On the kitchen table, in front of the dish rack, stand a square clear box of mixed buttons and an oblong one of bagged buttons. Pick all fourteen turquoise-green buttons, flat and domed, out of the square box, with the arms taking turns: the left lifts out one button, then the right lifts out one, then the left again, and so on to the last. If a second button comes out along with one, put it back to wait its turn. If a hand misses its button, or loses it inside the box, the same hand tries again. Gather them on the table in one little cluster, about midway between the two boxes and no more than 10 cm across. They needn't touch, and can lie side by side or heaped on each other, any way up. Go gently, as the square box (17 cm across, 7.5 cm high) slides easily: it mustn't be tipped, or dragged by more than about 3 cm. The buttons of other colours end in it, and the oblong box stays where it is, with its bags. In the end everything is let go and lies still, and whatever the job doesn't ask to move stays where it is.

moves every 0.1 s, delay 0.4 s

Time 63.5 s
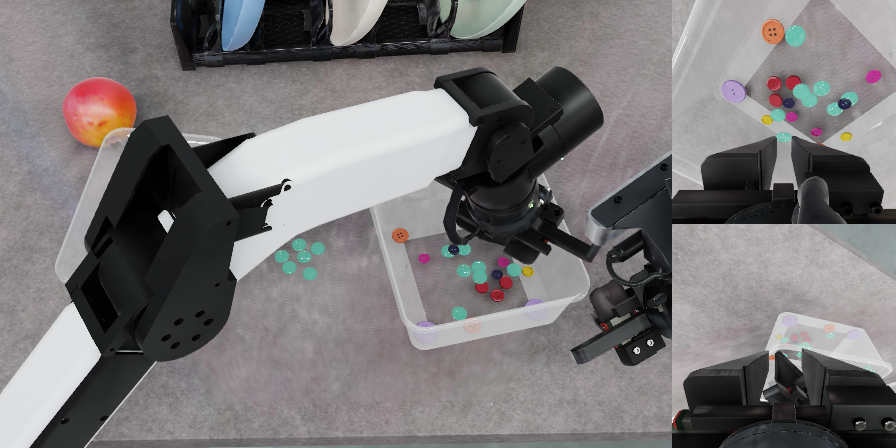C557 R550654325478588542413501451029 L538671352526595515424511564013

L500496500
L501496499
L501496499
L501496500
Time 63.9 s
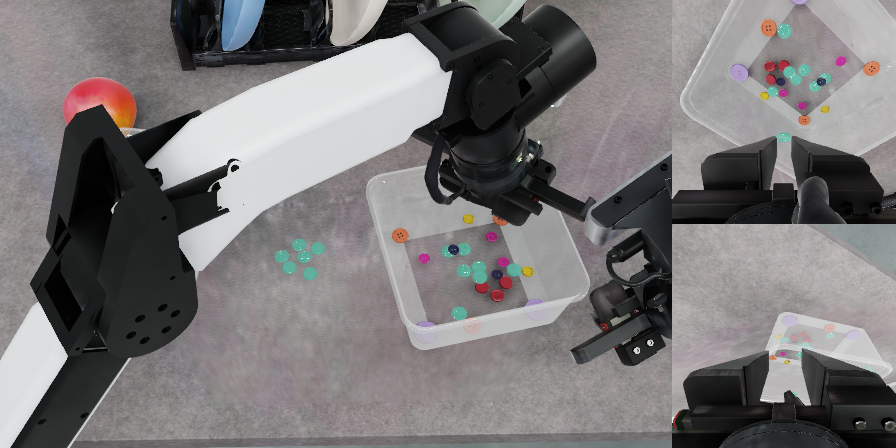C557 R550654325478588542413501451029 L534658353526595516423510563013

L501496500
L501497500
L501498500
L501498500
hold
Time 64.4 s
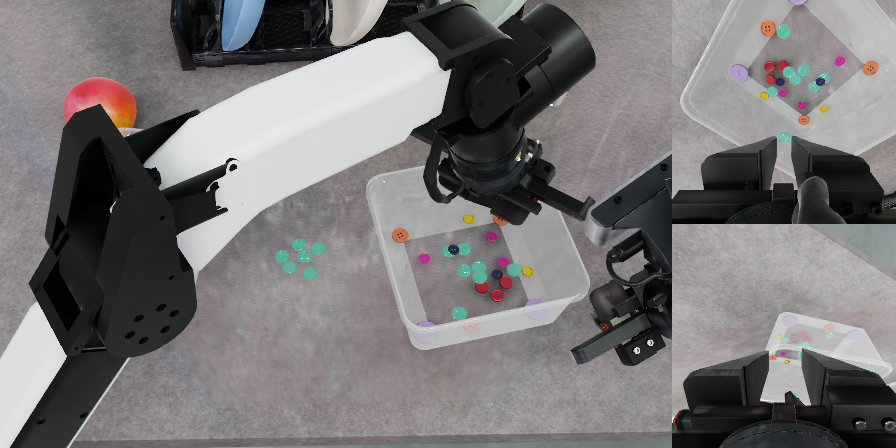C557 R550654325478588542413501451029 L533658353526595516423510563013

hold
hold
hold
L485500503
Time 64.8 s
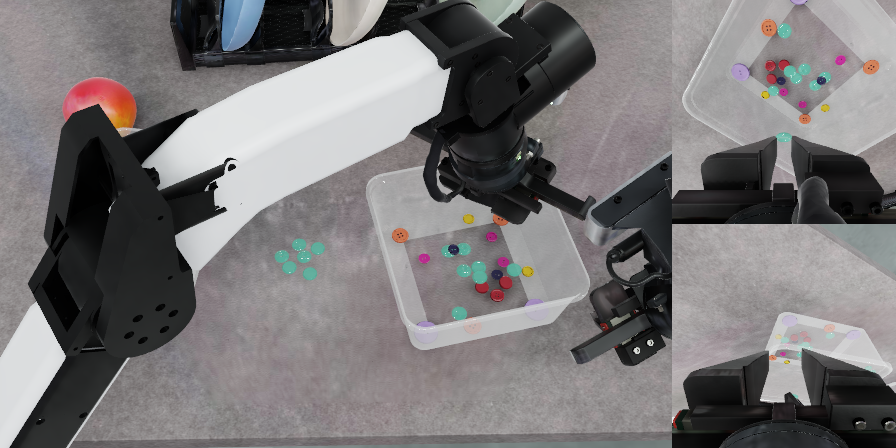C557 R550654325478588542413501451029 L534658353527595516423511563013

L470500505
L469499509
L470500510
L468502507
L467501506
L465500508
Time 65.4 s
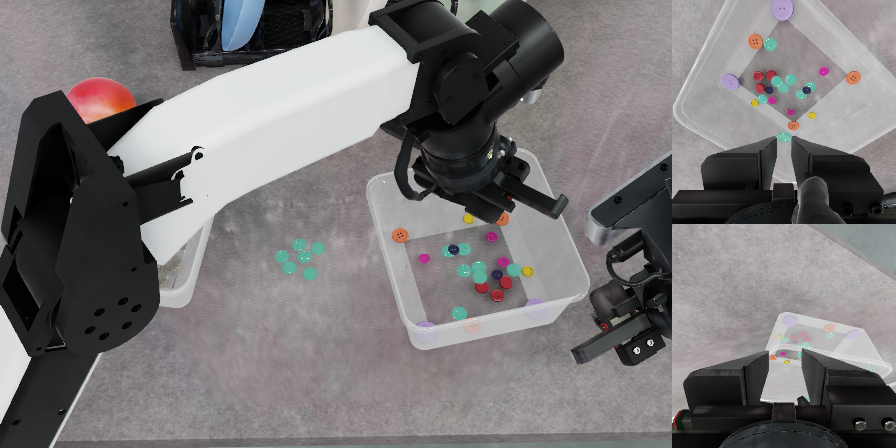C557 R550654325478588542413501451029 L526657353526595515423511563013

L464502508
L465503507
L466508507
L466512506
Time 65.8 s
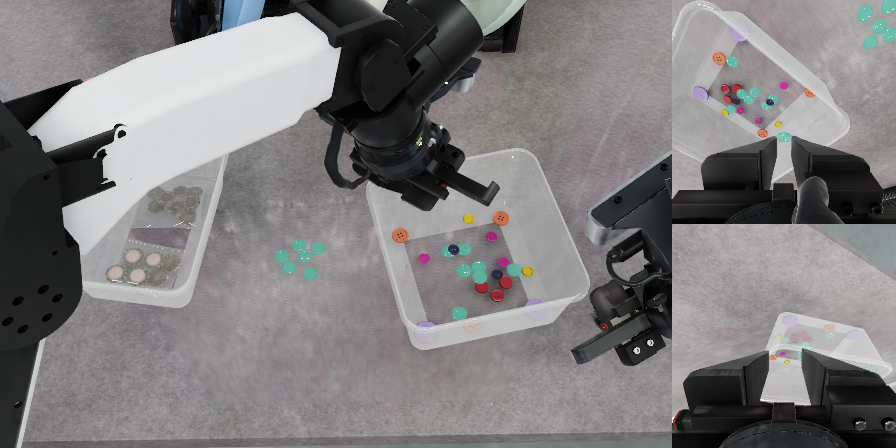C557 R550654325478588542413501451029 L513657356527595516423511563013

L468514506
L474520506
L479526505501501500490
L487533504
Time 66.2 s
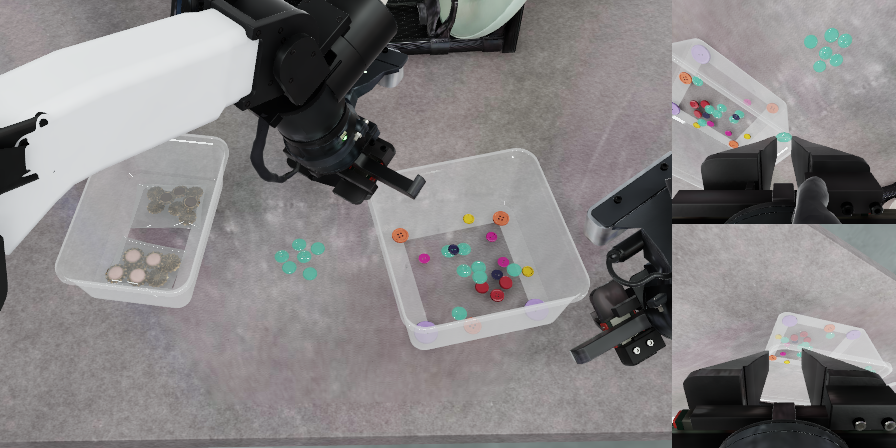C557 R550654325478588542413501451029 L499659358527595516423511563013

L493536503
L498533503
R493500509499495498487 L499525501
R485501517498490496487 L500517501
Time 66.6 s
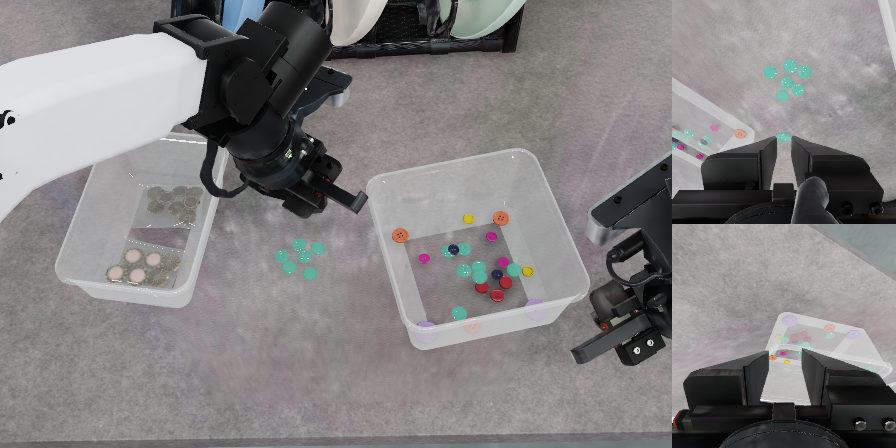C557 R550654325478588542413501451029 L489667360526595516423511563013

R481499524498486493500 L501511501500501499514
R480498525498483492506 L500507500499501500505
R482499523498482491507 L499494499
R483500521497482490505 L499484498
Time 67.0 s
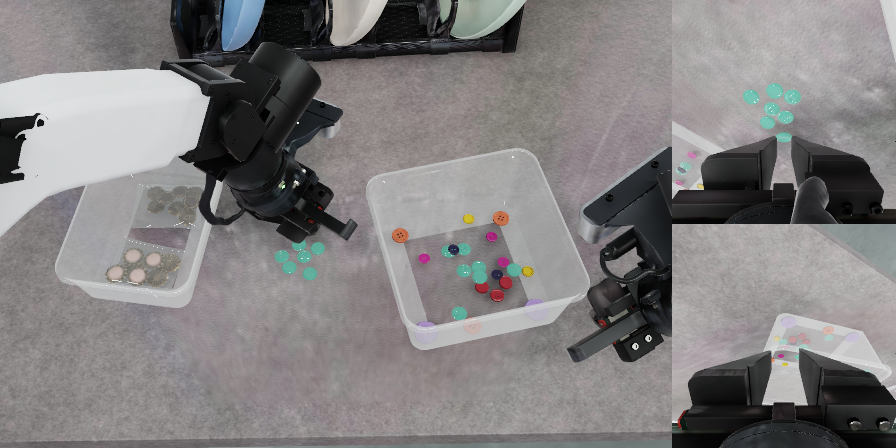C557 R549655326478589540414501450025 L487677361526595516423510563013

R487500517497484491500 L497472495500500500500
R490501514497486492500 L495466491501500499500
R492501511497487493500 L494464489501501500500
R495501507498492495500 L496479492
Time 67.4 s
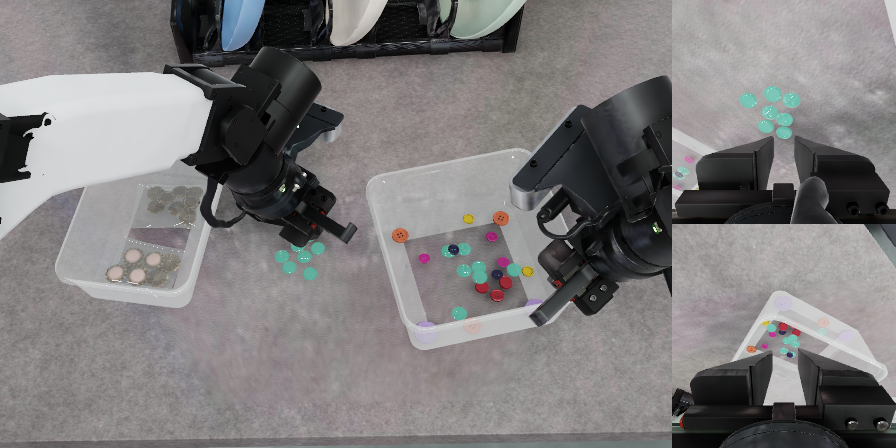C557 R540655335479593530428506431023 L487677361527595516424511564018

R494502508498491494500 L492484486502501500512
R491504512497487492500 L486483478503502500512
R492504510497488494500 L489484481504502500507
R492506510496487493500 L487490479504502500500
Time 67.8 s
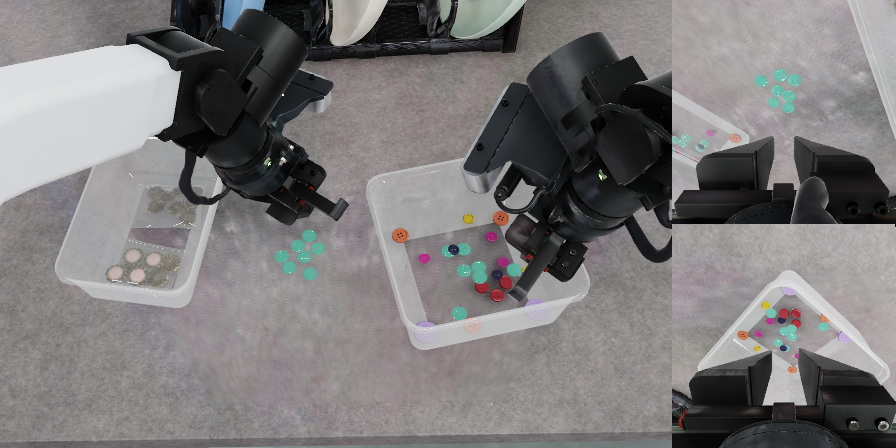C557 R536656341482596524441509420023 L486665359528594518424510564018

R489508513496485491500 L483494473504503500500
R487515515495482490500 L482493470506503499500
R488518515495482489500 L482496471507503499500
R491522512495483490500 L483499473506503500500
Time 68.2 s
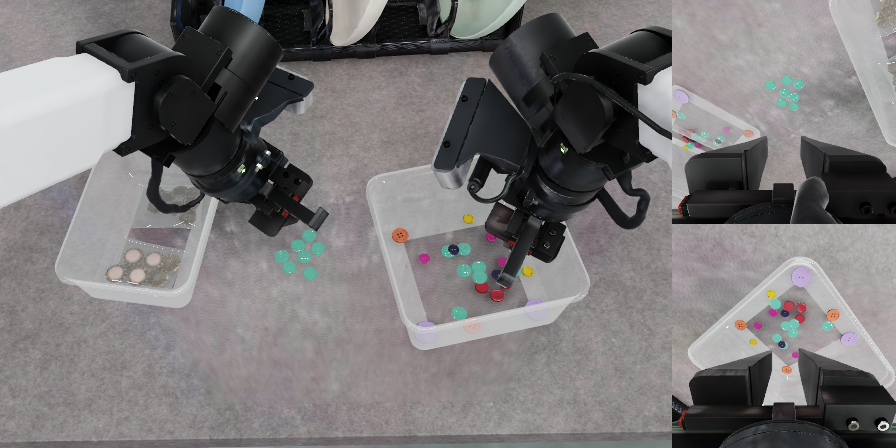C557 R532657345487597518454510412023 L482658352530593521426508567029

R494522508496486492500 L486500477505502500500
R496519505497490494500 L489500483504501500500
R497516504498494496500 L491500486503501499500
R498514503499497498500 L492500488
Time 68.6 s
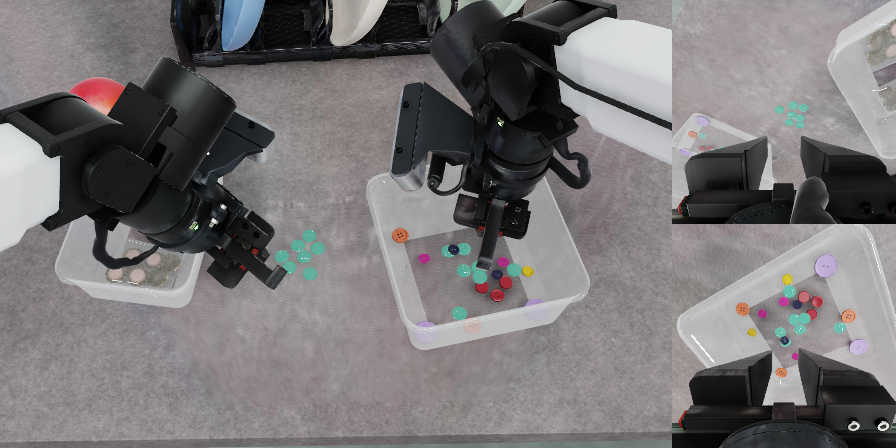C557 R527661351494599512473510404023 L476655342531592525429505570029

R500513502 L493501489
R500511501 L495501491501501500500
R501510499 L495502492
R501510498 L495501493
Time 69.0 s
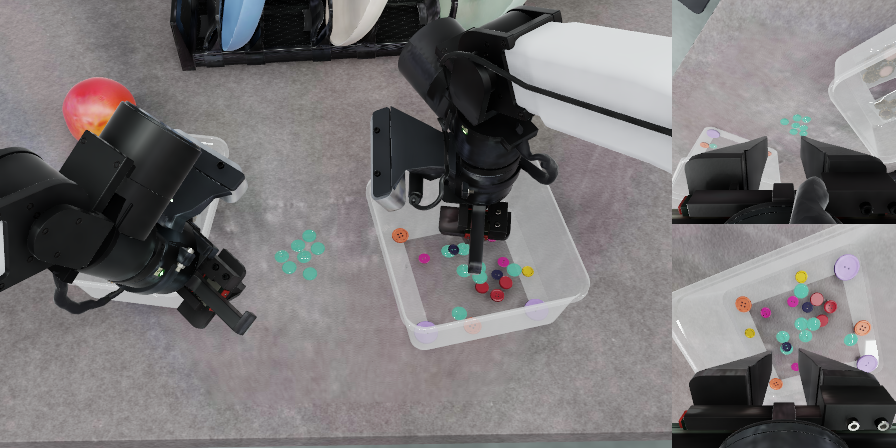C557 R525669354500600508487508401023 L471655333533590529430502572029

R502511498 L495501493501500501500
R502511498 L495502493
R502510499 L495502493
R502507499 L496501496
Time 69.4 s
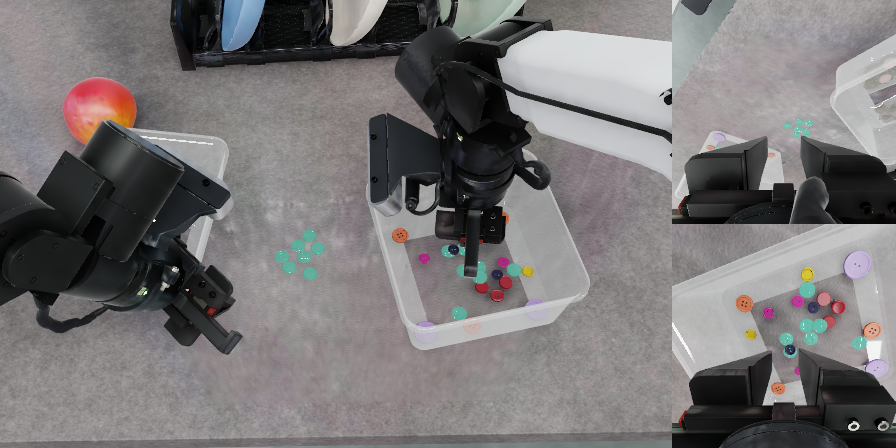C557 R524672355499600509488508401023 L470655330534589530431502573029

R502504498 L498501499
R502503498 L499502500
R502503498 L499501500
R502503497
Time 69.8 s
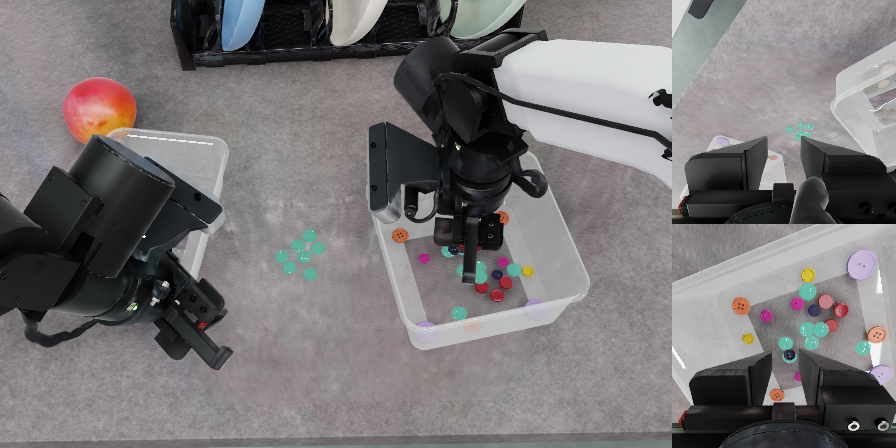C557 R524675355499600509488508401023 L468655328534589531432501573029

R502503497 L499502500
R502502498
R502502498
hold
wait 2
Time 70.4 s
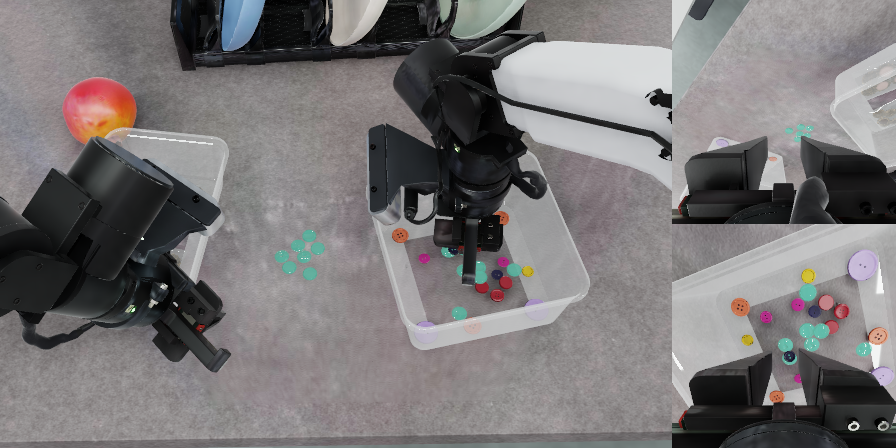C557 R524676355500600508488508401023 L468655327533589530432500573029

hold
R500503500
R500507500
R500508500
R499508502
R499505502
R499503502
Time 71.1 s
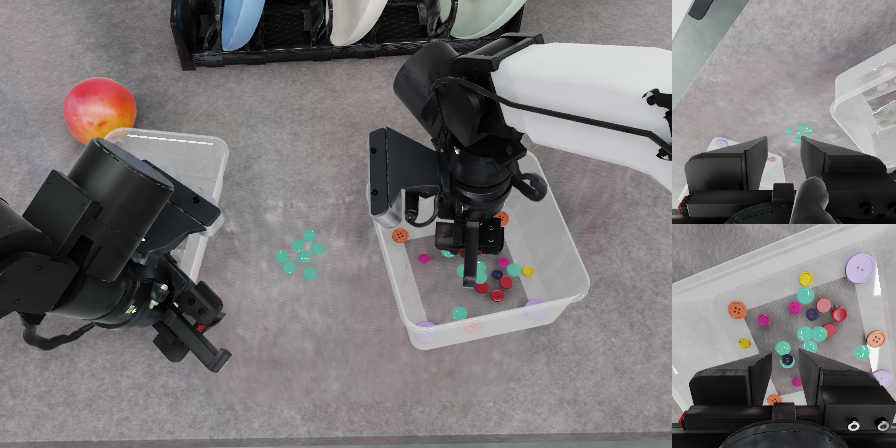C557 R525676354500600507488507401023 L468655328533589531432500573029

R499501501501500501485
R499501501501500501485
R499501502501500500492
R499501503501500500495
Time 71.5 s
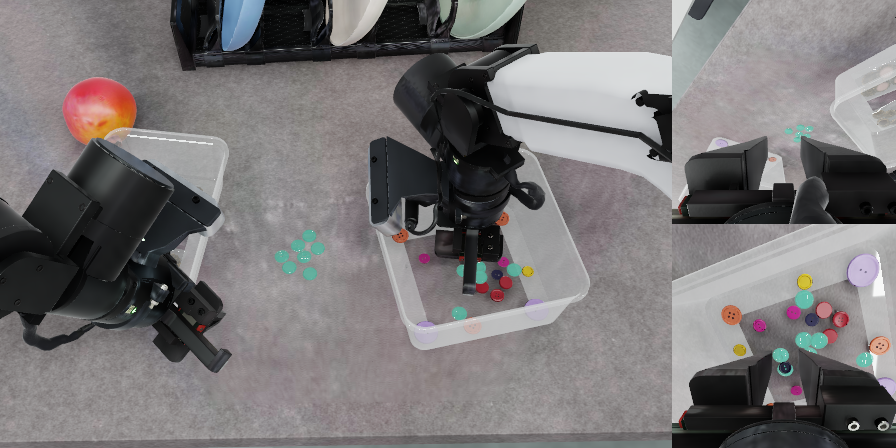C557 R525679354501600507488507401023 L468655328533589531432500573029

R499501503501500500495
R499500502501500500495
R500488502
R500477502
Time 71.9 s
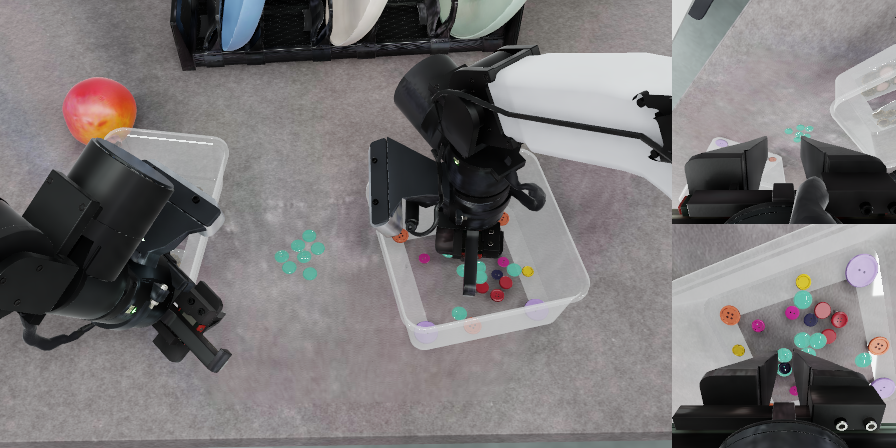C557 R525679353501600507488507401014 L468655328533589531432500573029

R500466499
R501462497
R502475496
R502489495
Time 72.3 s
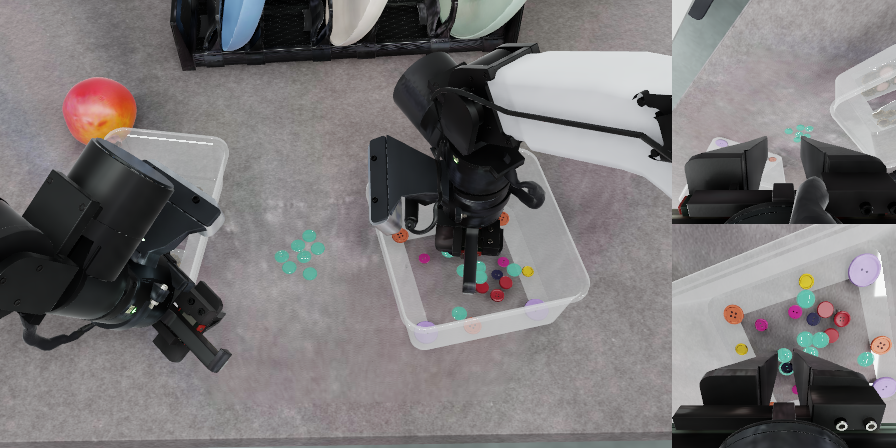C557 R525678354501600508488508401014 L468655328533589531432500573029

R502497496
R501497497
R501497498
R501497498
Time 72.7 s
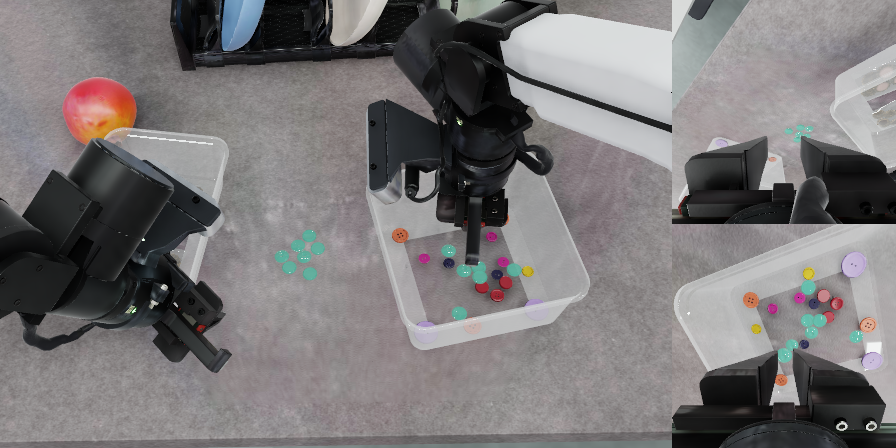C557 R524668355500600509488509401014 L468655328533589531432500573029

R500497498
R499498499
hold
hold
hold
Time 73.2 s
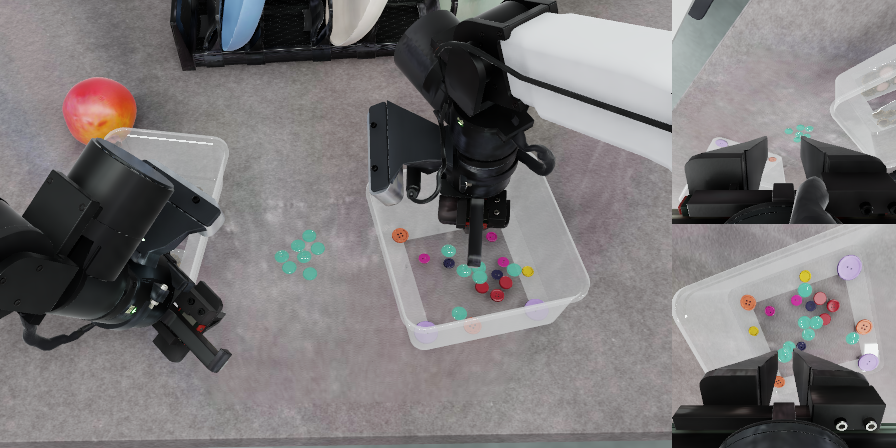C557 R525667354501600507488508401014 L468655328533589531432500573029

R495488500500501501490
R490477501
R479476501499505501490
R472481501499509500490
R467491500498512499490
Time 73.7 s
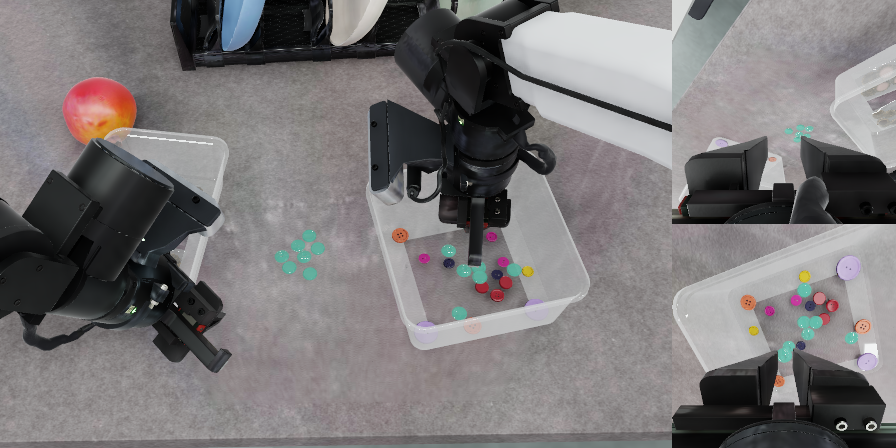C557 R525667354501600508488508401014 L468655328533589531432500573029

R466496501498514499490
R468499502498514499490
R468501503499515499490
R467504503499516498490
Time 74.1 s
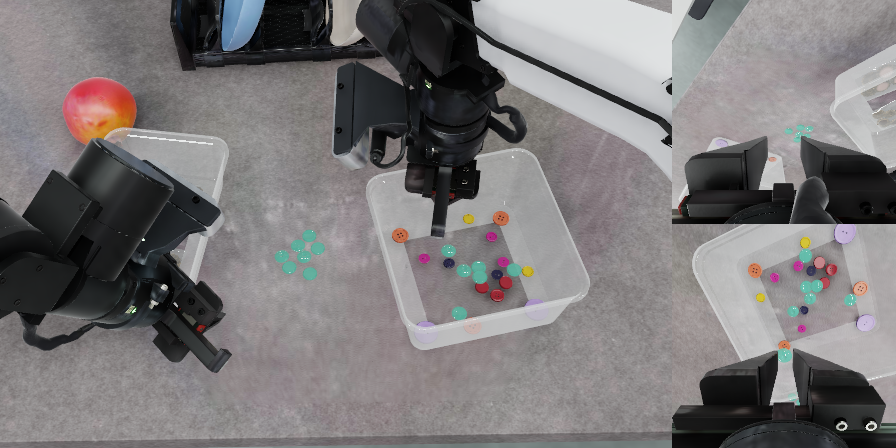C557 R517658356499600509484509402014 L468655328533589531432500573029

R468505503499515498490
R470511503499515498490
R470517504500515498490
R472519504500515498490
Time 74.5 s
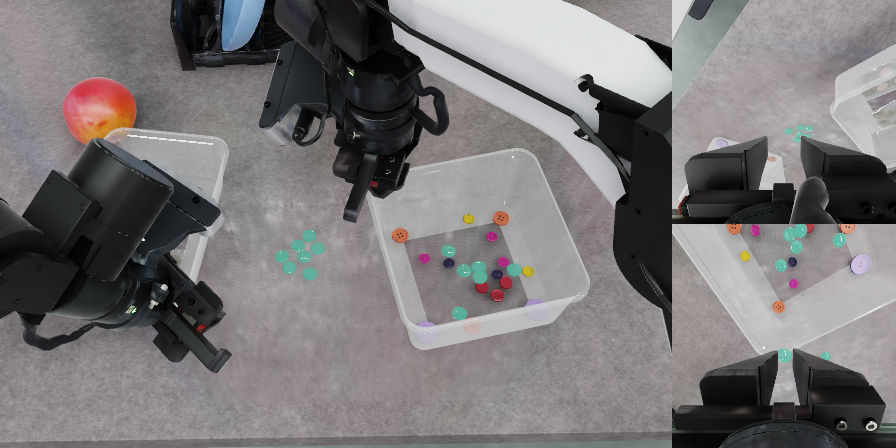C557 R502656357500600507467507406014 L468655328533589531432500573029

R477525503500513498490
R483530503500512498490
R489537503500509498490
R493540503501506499490
